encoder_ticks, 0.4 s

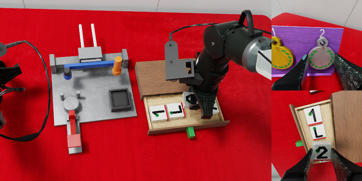R joints 13 101 -62 -2 56 -71, 300 -254 83, 0 -1 -100, 99 -14 0, 39. L joints -25 117 -39 -51 -49 10, 425 259 55, 83 34 -45, 38 -93 0, 55. Camera 4 4 690, 46 -17 -87, -11 -99 13
2194,3199,1338,2027,2688,1239,39,1764,3378,1605,1468,1486,2166,55

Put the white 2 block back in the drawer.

2165,3203,1371,2027,2646,1115,25,1764,3378,1605,1468,1486,2166,41
